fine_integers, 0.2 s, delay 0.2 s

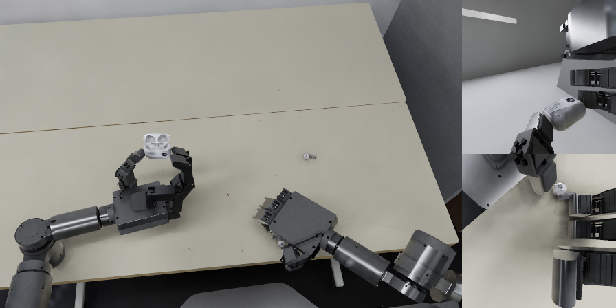R 306 -105 13, -5 -1 -100, -97 -22 6, 28, tips -60 -71 133, -64 -104 128, -40 -123 128, -6 -90 64. L 452 149 190, 58 -7 81, -24 -97 9, 44, tips -57 84 127, -68 144 128, -37 150 126, -11 105 32. Camera 58 47 887, 48 -6 -88, -12 -99 0
30623,-10497,1253,24236,-19287,-545,2803,-5994,-7114,13288,-6400,-10448,12802,-4046,-12250,12788,-572,-9000,6356,45207,14882,19006,8910,97,27409,4367,-5670,8394,12706,-6849,14423,12751,-3742,14997,12617,-1113,10487,3244

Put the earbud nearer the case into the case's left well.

30177,-10376,1253,24376,-19083,-527,3033,-5991,-7178,13232,-6429,-10514,12857,-4037,-12229,12771,-571,-9004,6370,45200,14870,18995,8913,75,27402,4250,-5660,8379,12720,-6864,14455,12759,-3738,14988,12614,-1116,10488,3234
